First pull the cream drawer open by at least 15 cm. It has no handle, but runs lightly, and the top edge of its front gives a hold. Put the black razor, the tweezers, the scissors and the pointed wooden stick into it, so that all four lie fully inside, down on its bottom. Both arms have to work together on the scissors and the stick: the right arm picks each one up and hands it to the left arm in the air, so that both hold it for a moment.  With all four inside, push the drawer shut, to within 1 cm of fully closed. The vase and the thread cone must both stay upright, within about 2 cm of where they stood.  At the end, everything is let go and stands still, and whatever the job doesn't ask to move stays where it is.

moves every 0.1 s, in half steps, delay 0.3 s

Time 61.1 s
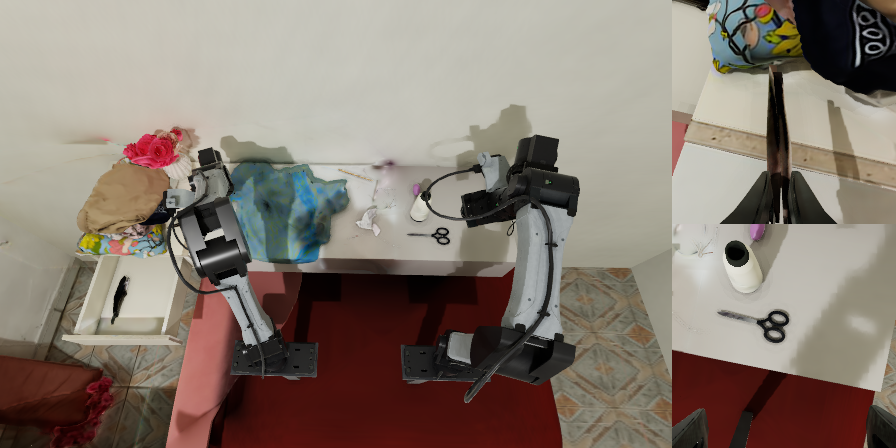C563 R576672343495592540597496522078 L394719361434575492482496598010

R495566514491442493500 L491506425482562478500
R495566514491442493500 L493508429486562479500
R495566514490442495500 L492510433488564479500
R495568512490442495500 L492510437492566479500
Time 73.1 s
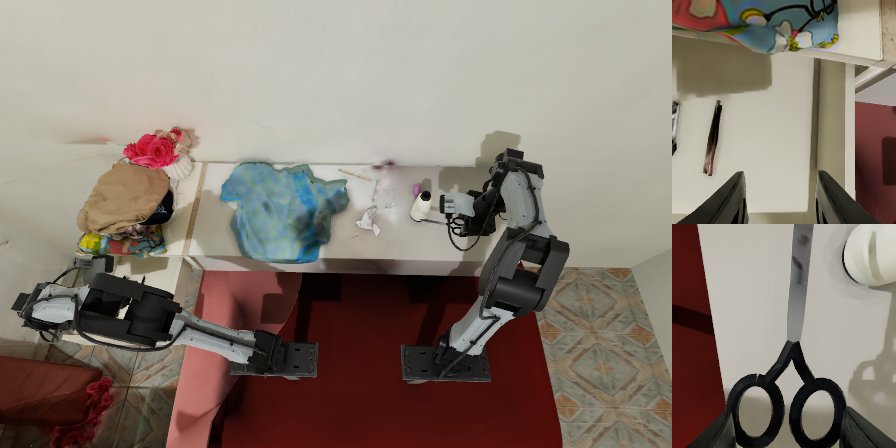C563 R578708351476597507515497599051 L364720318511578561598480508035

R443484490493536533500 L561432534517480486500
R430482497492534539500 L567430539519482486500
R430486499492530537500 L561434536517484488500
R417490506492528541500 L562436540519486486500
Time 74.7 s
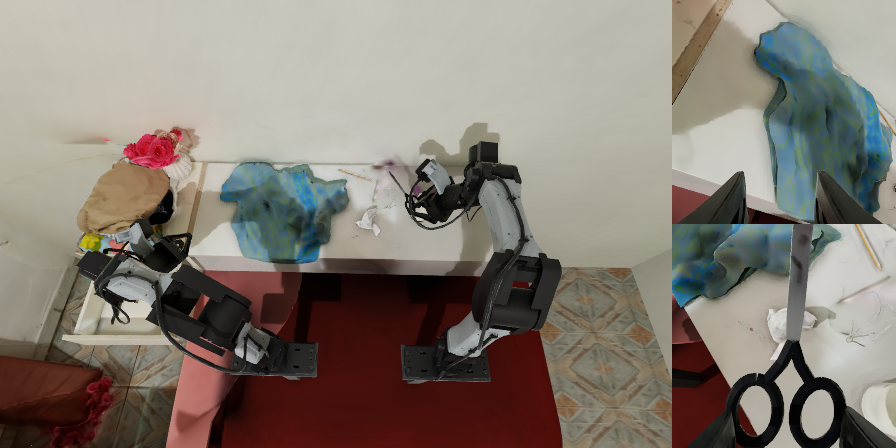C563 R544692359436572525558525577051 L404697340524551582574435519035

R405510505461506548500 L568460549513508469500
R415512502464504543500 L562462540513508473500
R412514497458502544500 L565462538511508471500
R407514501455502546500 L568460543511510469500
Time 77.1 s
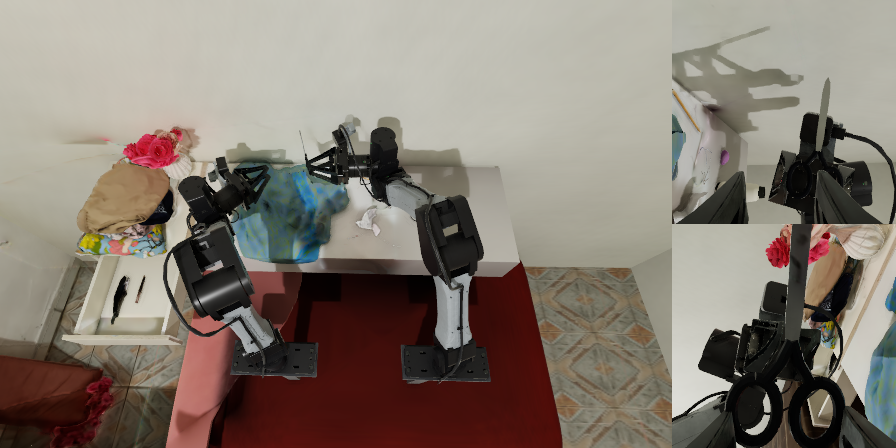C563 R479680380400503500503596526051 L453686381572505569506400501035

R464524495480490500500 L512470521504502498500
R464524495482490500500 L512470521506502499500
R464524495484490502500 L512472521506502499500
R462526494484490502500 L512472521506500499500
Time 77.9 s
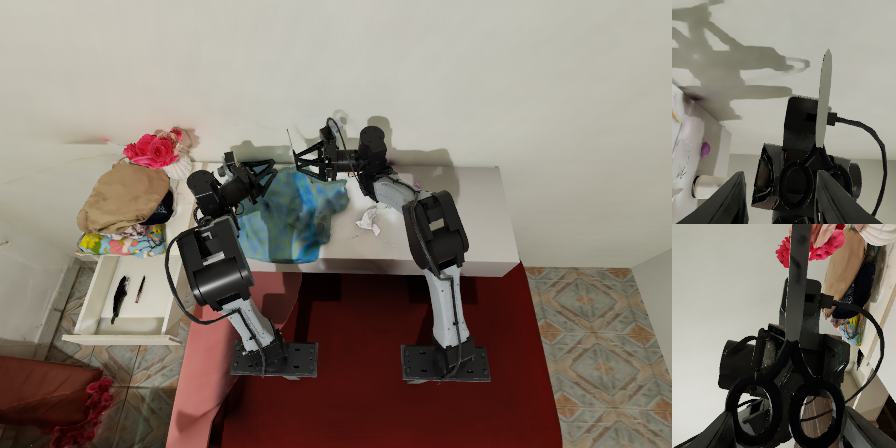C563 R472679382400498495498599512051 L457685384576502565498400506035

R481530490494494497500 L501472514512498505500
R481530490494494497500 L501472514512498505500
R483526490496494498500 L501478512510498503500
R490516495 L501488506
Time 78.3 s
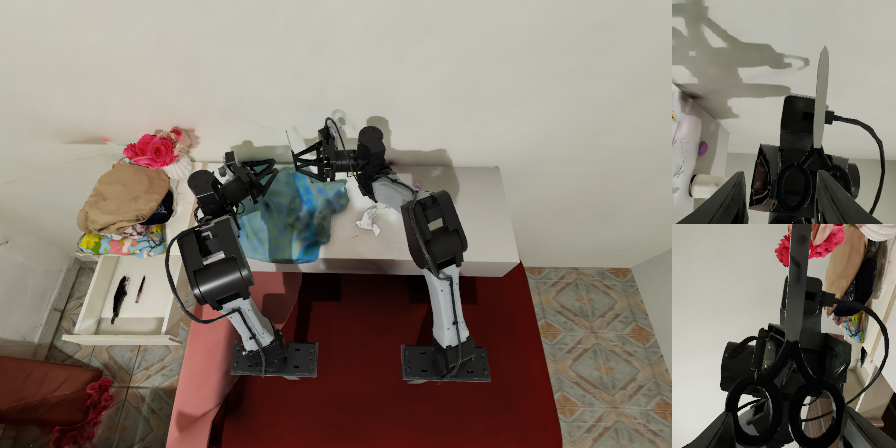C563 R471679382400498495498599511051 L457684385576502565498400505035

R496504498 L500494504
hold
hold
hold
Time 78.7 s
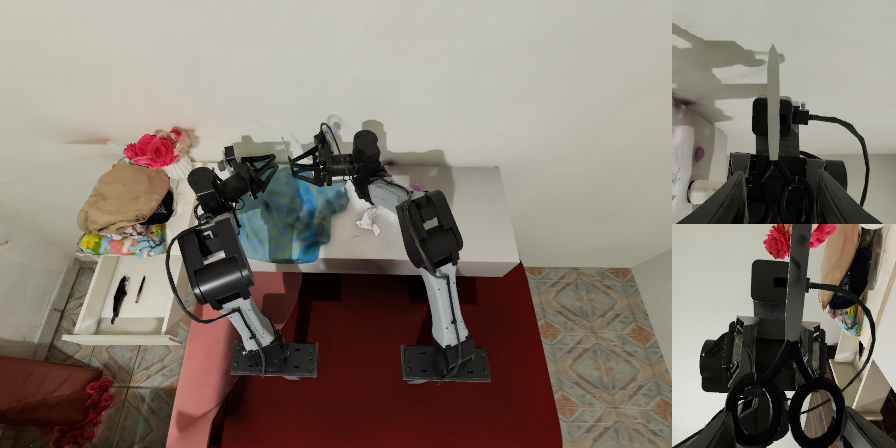C563 R469683381400499492498600508051 L458681386576500565499400501035

hold
hold
L515502513
L526504523
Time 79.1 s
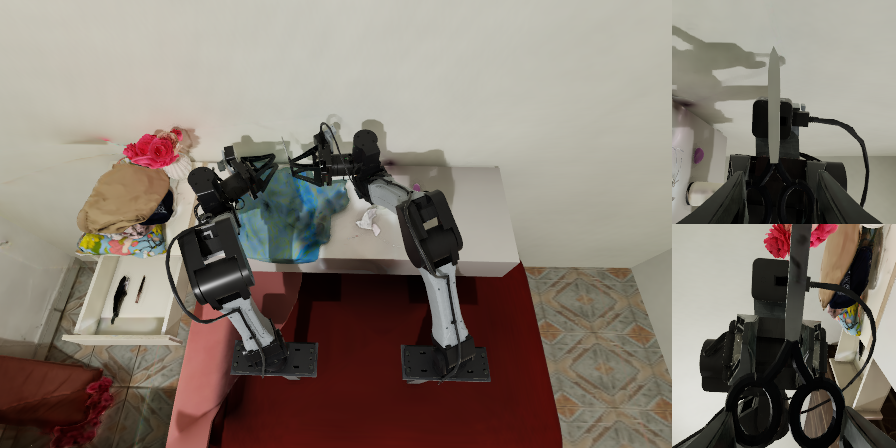C563 R469682381400499492498600508051 L458681386575500566499400501035

L524506520
L518506520
L514504519
L514504519
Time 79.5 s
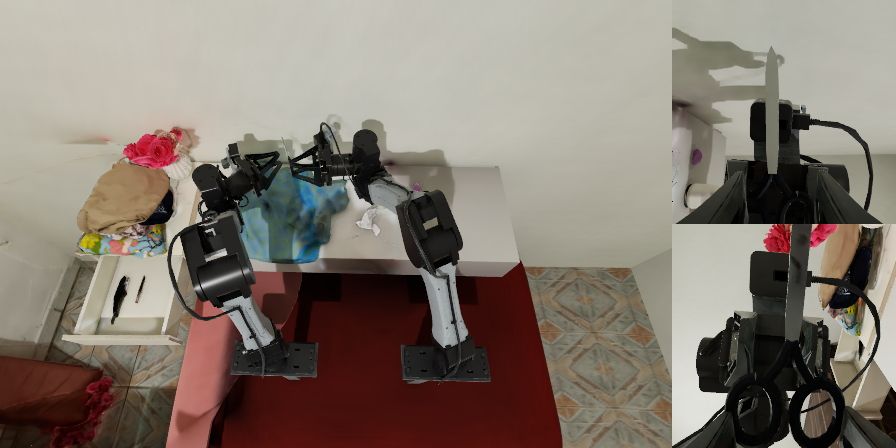C563 R469682381400499492498600509051 L462682388576500565499400501035

L513504515
L509504515
L509502513
L511502513
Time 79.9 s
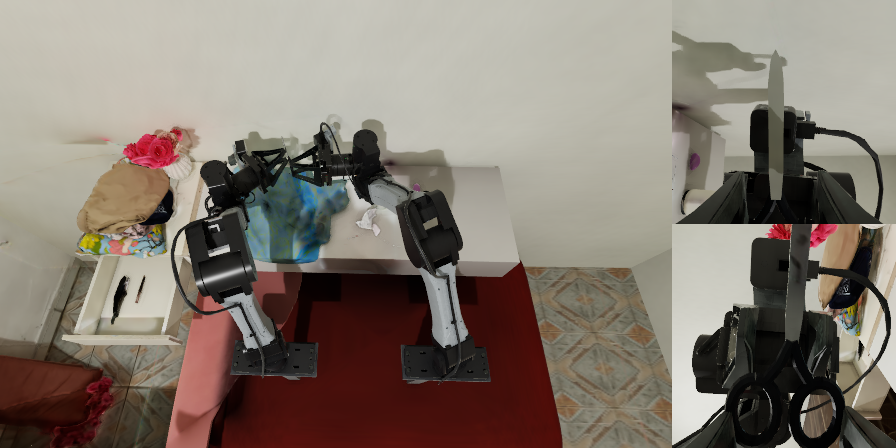C563 R469682381400499492498600509051 L464682391576500565499400501035

L511504513
L507506511
L501506506
L500504502
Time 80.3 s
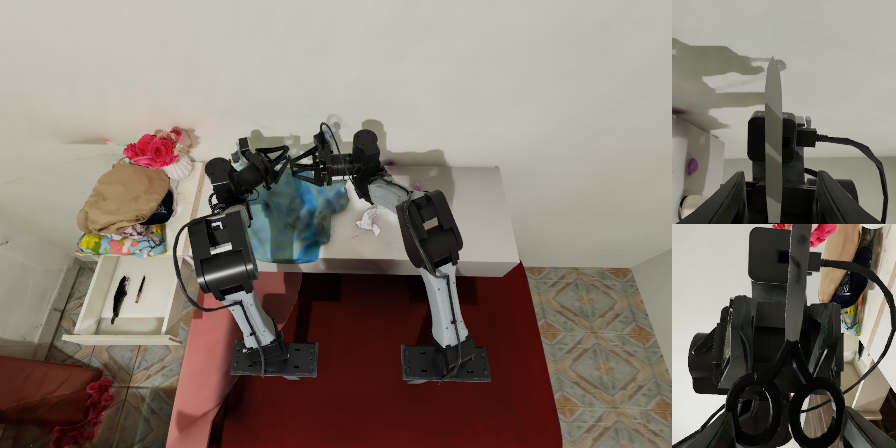C563 R469682381400499492498600509051 L466682393576499565499400500035

L498504502498498502494
L498504502498500502494
L500502500500500502488
L500498500502500502488
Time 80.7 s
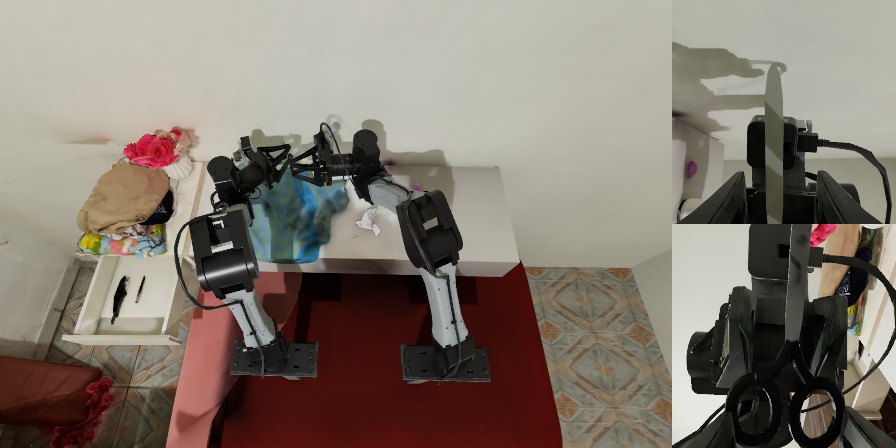C563 R469682381400499492498600509051 L467682394575500566499400500034

L500500498502500502488
L500500498500500502489
L500500498500500500491
L500498498502500500494
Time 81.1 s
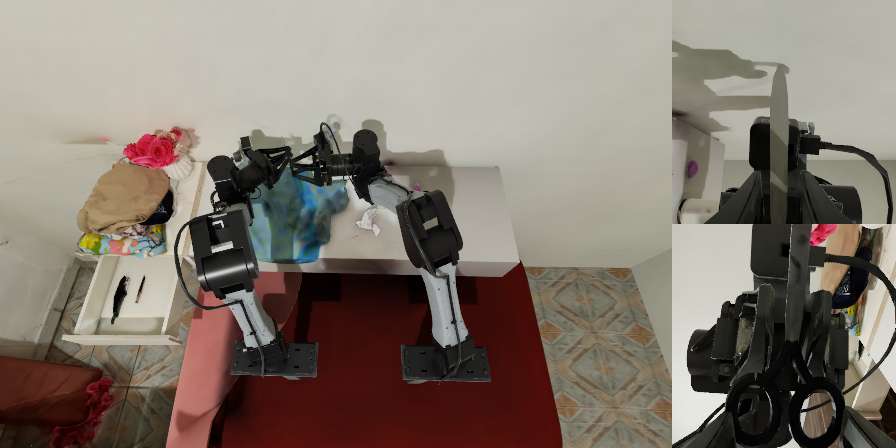C563 R469682381400499492498600509051 L467682394575500566499400501015

L500498498500500500495
L500498498500500500495
L500498498500500500495
L500498498500500500504
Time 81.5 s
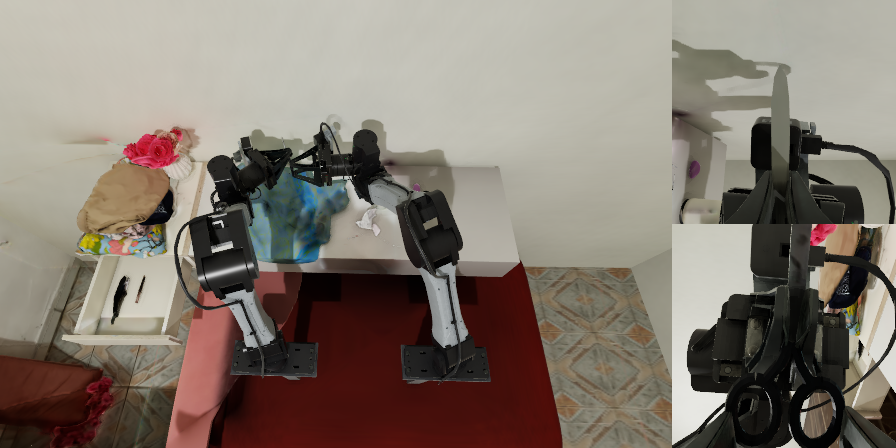C563 R469683381400499492499600508051 L467683394575501566500400501008

hold
hold
hold
R500498500500500500521
R500498500500500500521
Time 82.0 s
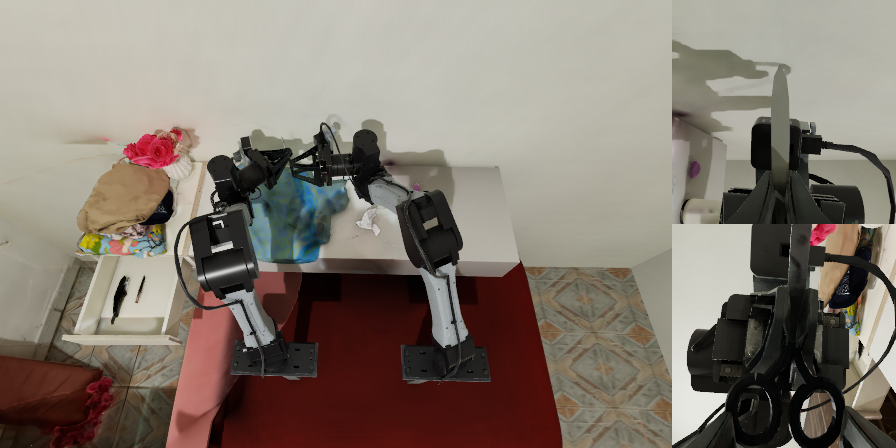C563 R469683381400499492499600508052 L467683394575501566500400501008

R500500500500500500511
hold
hold
hold
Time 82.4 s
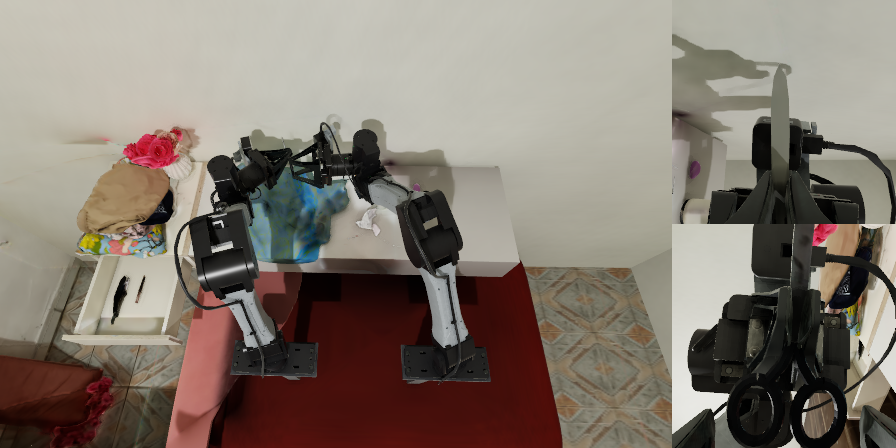C563 R469682381400499492498600509071 L467683394575501566500400501008

R526502503 L480502480501498508500
R552502505 L459504464500496516500
R564510504502502498495 L441502446506496525500
R577520510502506496495 L428500439513496531500
R570516507507506495490 L437502442517500534500
R562514506519510490490 L444504440519502536500
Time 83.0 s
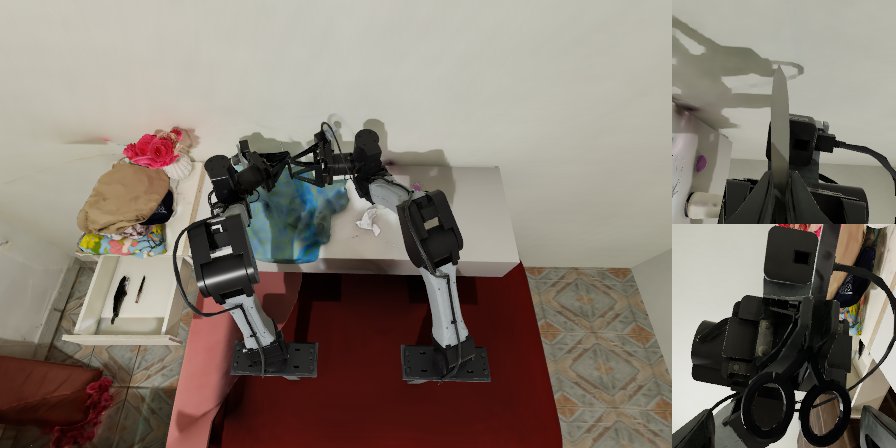C563 R471682381400499491498599511070 L464684392574506567502400507008

R558516508530514485490 L442504438518504538500
R548508505537512490490 L452494455521506532500
R549512513548514487490 L448482461527506537500
R553526517544516482490 L442476460526508539500
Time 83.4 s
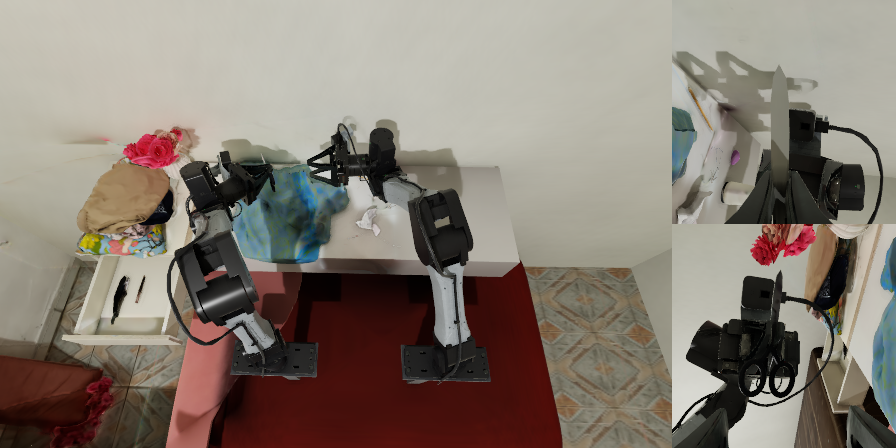C563 R482688383400505496505599509055 L452688380569521569514402515008

R544524518540514484490 L447472469527506535500
R546518521544514482490 L440470472532508541500
R546518521542514480490 L439476462524506541500
R544510522542514480490 L433480463524504541500
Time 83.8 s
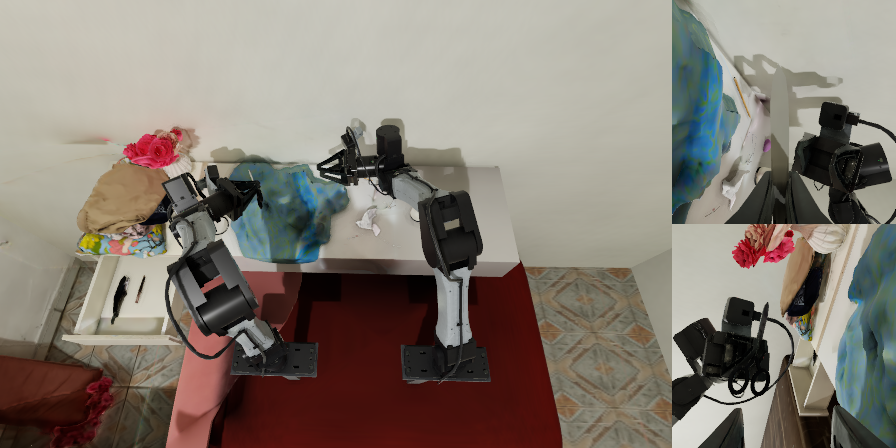C563 R487691385401512501512597523042 L445690373566529569524404517008

R544506524540512478494 L427484465524506545500
R544506522538512478500 L425488461518506546500
R544502526540510478500 L417496460515506548500
R536494524534508483500 L432504473514506540500
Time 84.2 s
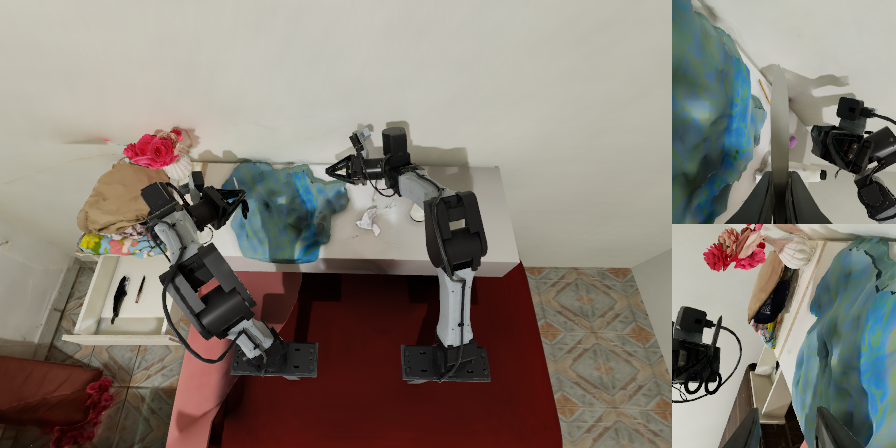C563 R492696387403521508523591536027 L437689365563536569537408515008

R536494524532508481500 L432512471510506537500
R538496522530506479500 L429516463505504533500
R544500522533508475500 L416516456503504534500
R538492524530506481500 L431514469503504530500
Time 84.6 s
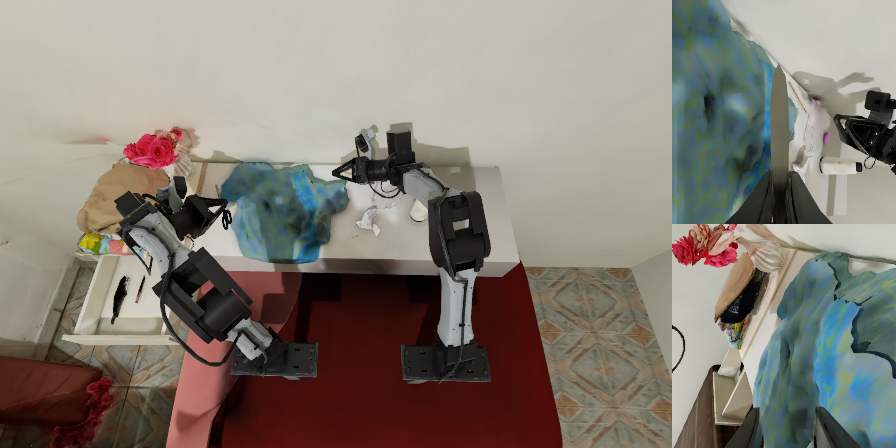C563 R496700389406529514533582546027 L428687358556546569554417512008

R538494522528506479500 L431516469501506530500
R540496522528504477500 L429516461497506530500
R544502522529504475500 L416518452497504532500
R538496522526504478500 L431516463497504526500
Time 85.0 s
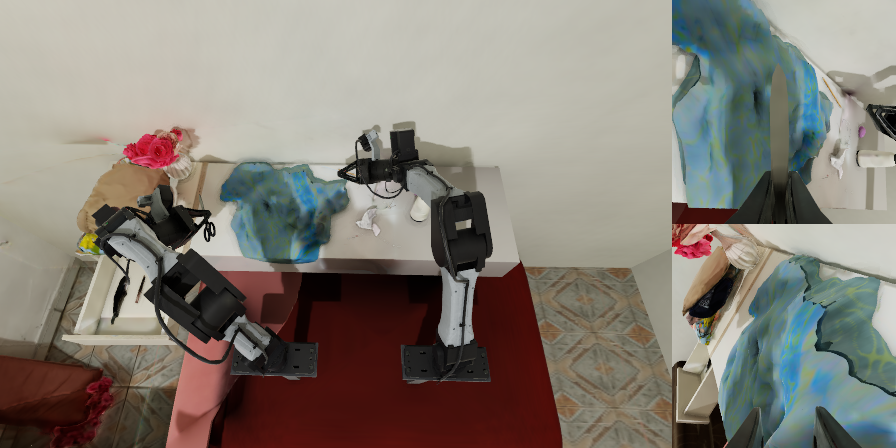C563 R500703391409538519542573554027 L418688350548555568566426513008

R538500520524504478500 L433516461496506526500
R540502520524502476500 L430518457494508525500
R544506522525502472500 L419520448493506527500
R540500520522502478500 L434518459496506522500
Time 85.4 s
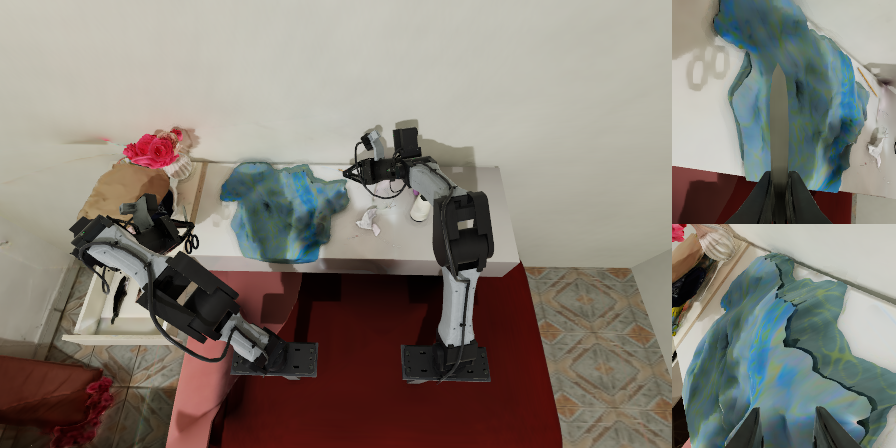C563 R504706393414546524550561562027 L408689342540565565577438515008

R540506520520500476500 L436522460494508522500
R540512518519500474500 L430526457492508523500
R544514522521498472500 L419532448492508525500
R538516518516500477500 L438530458492506519500
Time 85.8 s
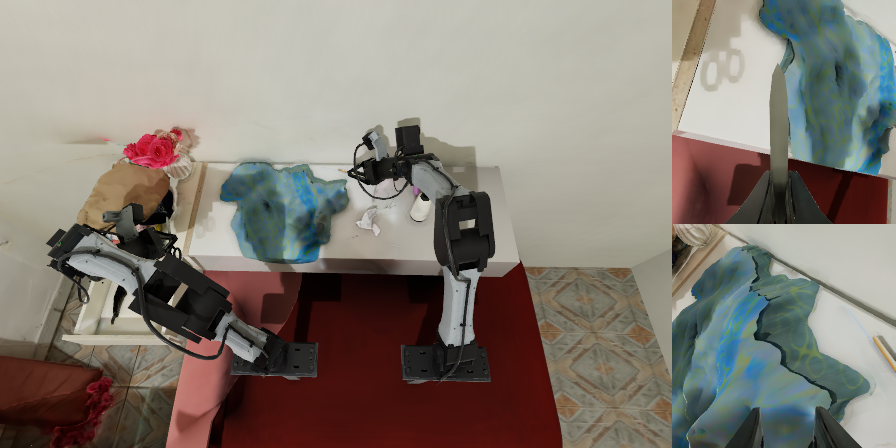C563 R508708395420553528556549567027 L399691335532572561585449516008

R538524518514498475500 L441540462492510519500
R539532516513498473500 L437550466492512521500
R538536520515496469500 L428562459490514523500
R535538515510498475500 L439552468492512517500
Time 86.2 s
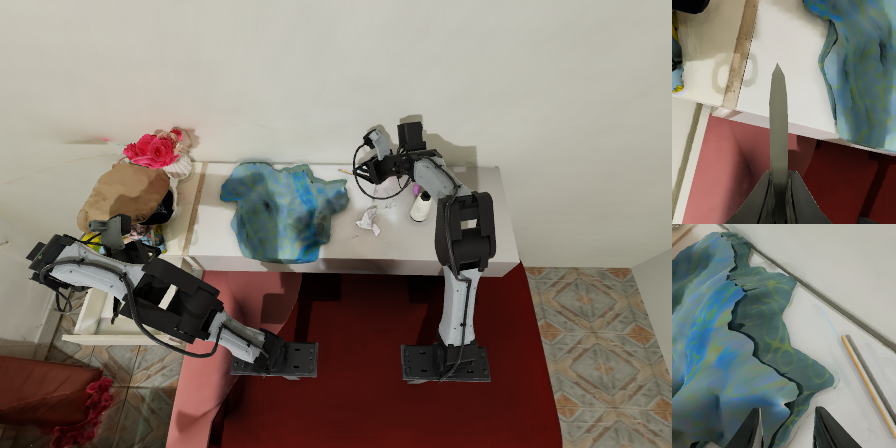C563 R512708397425558531558536573027 L391693328525578557590460516008

R533546515508496475500 L446558473492512517500
R531554515506494475500 L444566478494514520500
R530556517507494471500 L444582474492516519500
R527550511504494476500 L464576474493512509500
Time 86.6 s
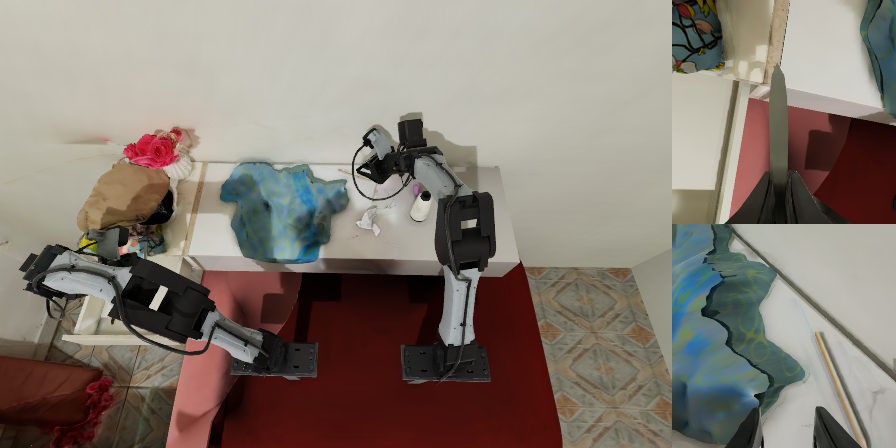C563 R515710400432564535559520578027 L382701323518584551595472511008

R523548510504494476500 L474586475491512505500
R517550512504490474500 L474596477491514507500
R515554511505488472500 L472610477491516507500
R515550508502490476500 L486594477492512501500
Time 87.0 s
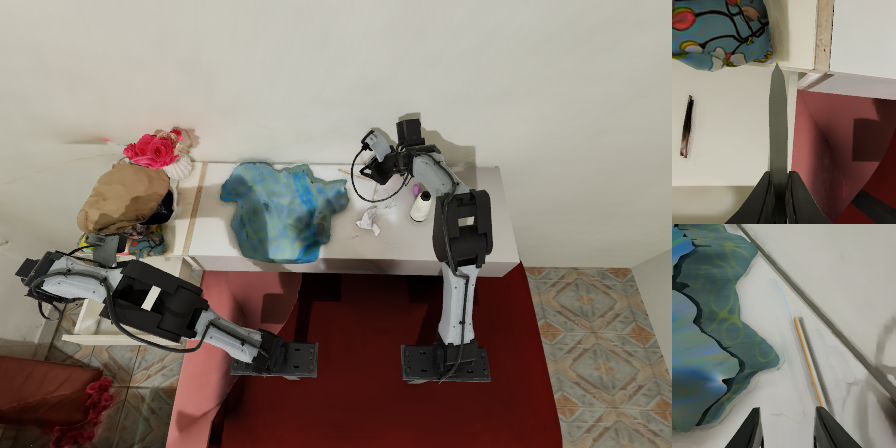C563 R517714402438570536558509581027 L374709320510588547599486505008

R512546503502492480500 L492596477494508497500
R506540503502492484500 L492598483496506498500
R502540502499492486500 L494614483497504494500
R498538498497494488500 L504598484497502490500
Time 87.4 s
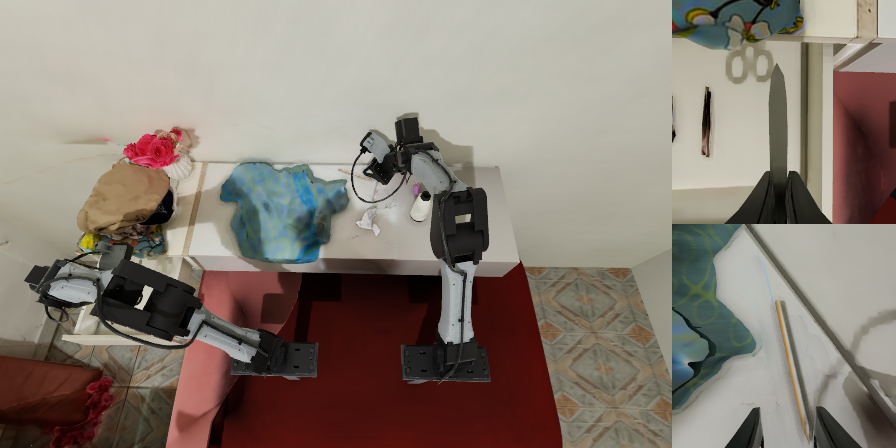C563 R520718404444574536555500584027 L369719319506590543600494499008

R497536494495496491500 L508598485497500490500
R497530492494498495500 L507600489499498490500
R499528492492500497500 L511608489499498488500
R499528492492500497500 L517596488499498486500
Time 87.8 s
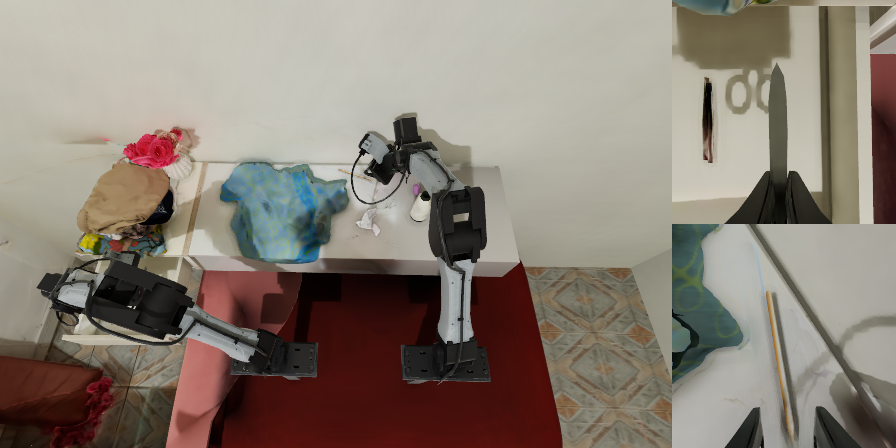C563 R520720405447577537551493586026 L366732318504591542600497496008

R499528492492500497500 L517584490501498488500
R499524494494500497500 L513572489501498490500
R498516496 L517570490501498490500
R498506496 L519568490501498488500
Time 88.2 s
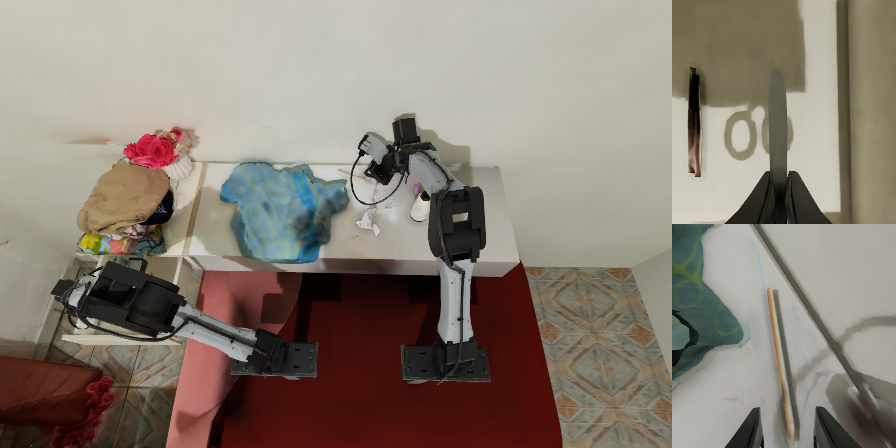C563 R520721405448577537551494586026 L365742318505591541600496496008

L519556490501498488500
R500504498 L519550490501498488500
L517548490501498490500
L519550490501498490500
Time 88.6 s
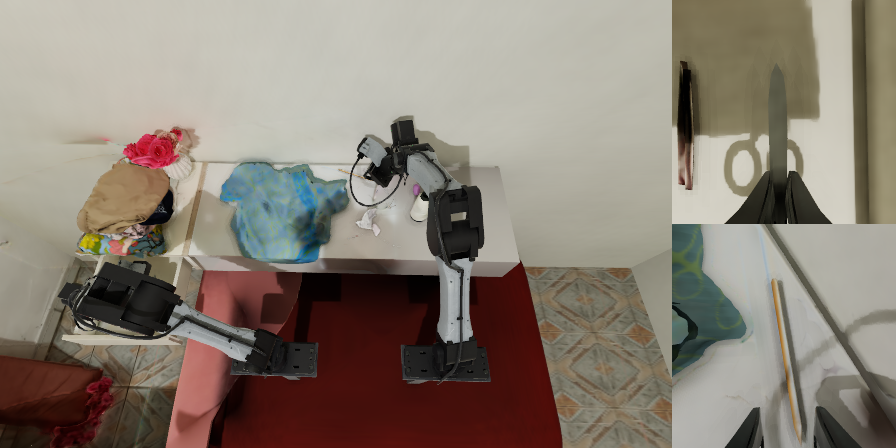C563 R520723405449578535551495586026 L365748319505591541600497496008

L521554488501498488500
L521554488501498488500
L521552490501498488500
L519544490501498490500
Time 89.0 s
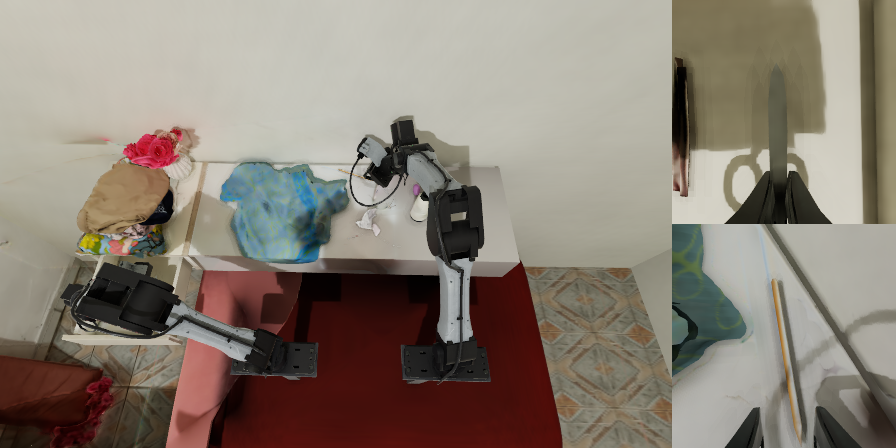C563 R520723405449578535551495586026 L365751319504591541600497496008

R500502498 L519540490501498490500
L519536490501498490500
L521536488501498490500
L521536488501498490500
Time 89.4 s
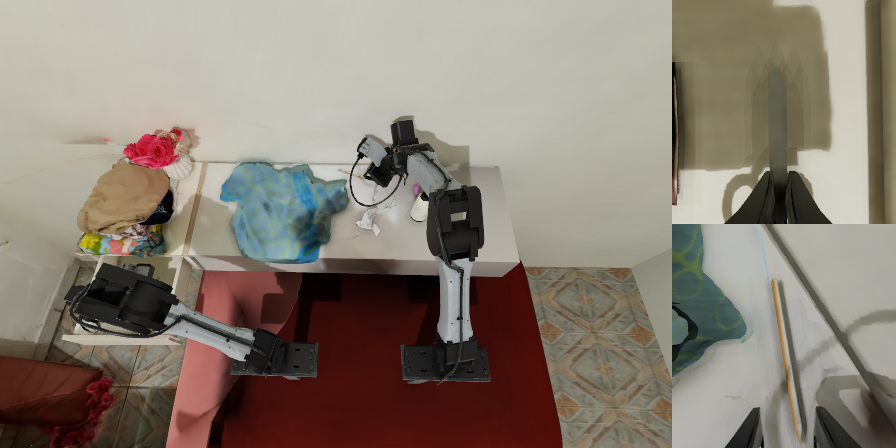C563 R520723405449578535551495586026 L365753319505591541600497496008

L521536488501498488500
L517528492501498490500
L510514497
L504502502
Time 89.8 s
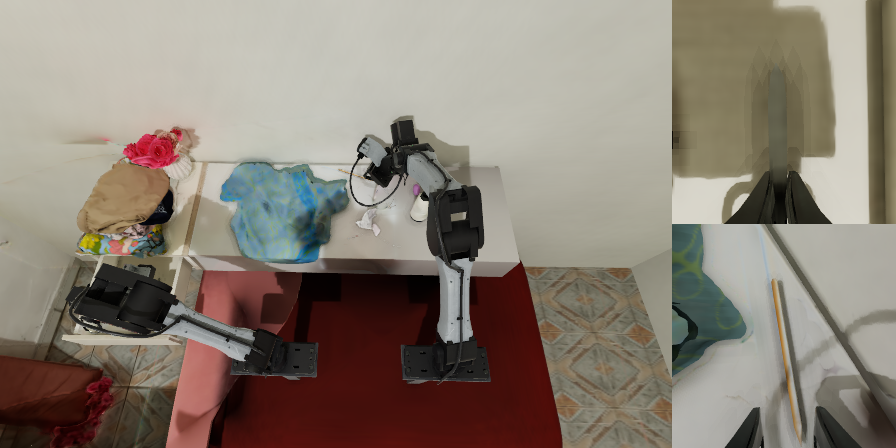C563 R520723405449578535551495586026 L366755318506591541600495497008

L500498504
hold
hold
hold
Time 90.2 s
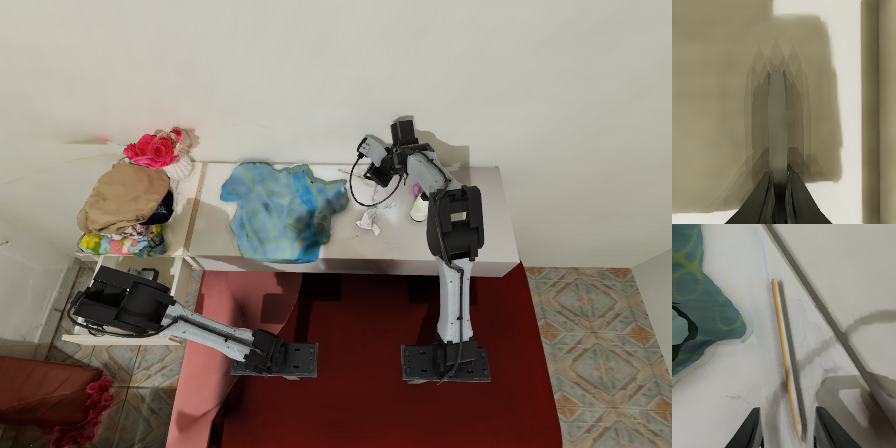C563 R520723405449578535551495586026 L367758317508591541600492497008

hold
L500500500500500500515
L498500500500500500515
L500500500500500500509
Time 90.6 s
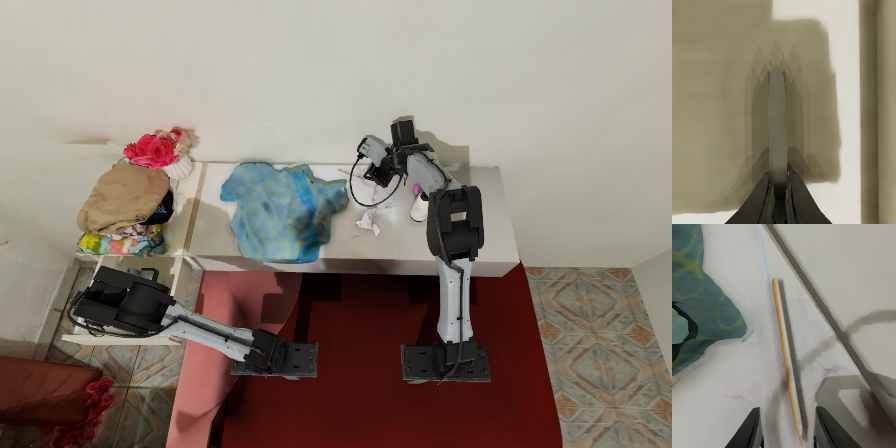C563 R520723404449578535551495586026 L367758317509590542600492497008

hold
hold
hold
R491520509 L498480500
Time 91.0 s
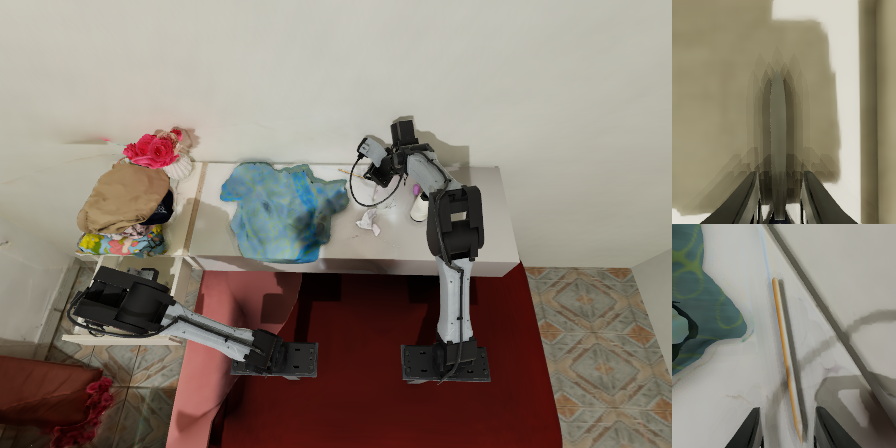C563 R520723404449578535551495586026 L368758317509590542600492497022

R482540518 L500460500
R480550520 L496432500
R482540522 L490402501501500506500
R488510525 L476394504503500514500
R492506523 L465384507504500518500
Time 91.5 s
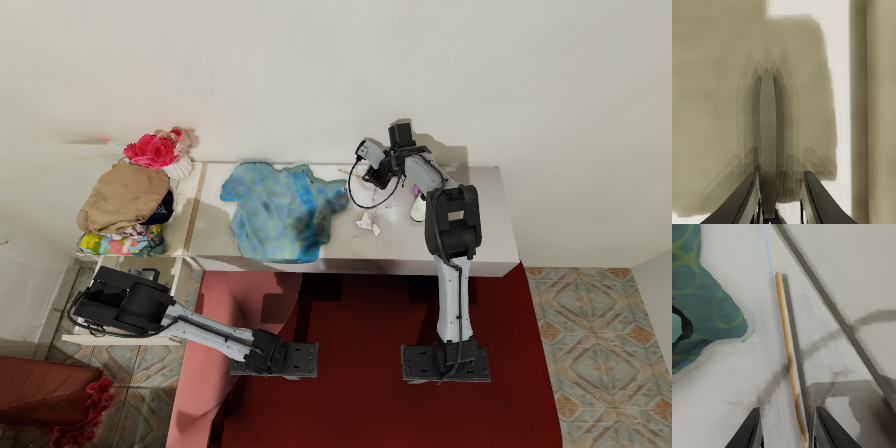C563 R518731404449580532550497587026 L371757316513590541599486498022

R492512521 L471382505502500516500
R492520519 L476376504503500514500
R495520514 L471398505504500517500
R497520508 L472398503504500517500
